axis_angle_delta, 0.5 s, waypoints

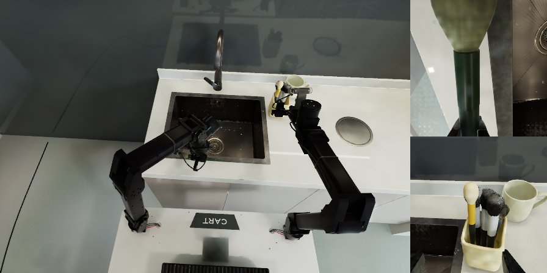R 451 -278 212, 93 4 -36, 5 -100 0, 64. L 250 61 82, 3 -11 -99, 98 -17 5, 13. Camera -143 34 912, 51 2 -86, 4 -100 0

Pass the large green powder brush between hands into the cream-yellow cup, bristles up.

right position: -0.2 0.2 0.2; rotation: -0.44 -0.07 -0.90 0.4; gripper: 6.5
left position: 2.2 -4.9 8.0; rotation: -0.47 -0.43 -0.77 50.0; gripper: 0.0
